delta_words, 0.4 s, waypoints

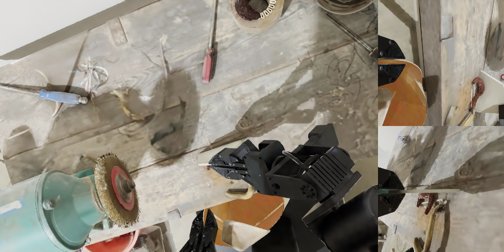R -84 776 -113, -74 67 -6, 33 28 -90, 4. L -126 926 -266, 13 59 80, 96 -26 4, 8. Camera 850, -18 98 -5, 98 18 0

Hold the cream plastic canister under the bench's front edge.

R right 19 down 3 near 51 tipnear 3 ccw 1 tipright 1 close 4 L right 0 close 8
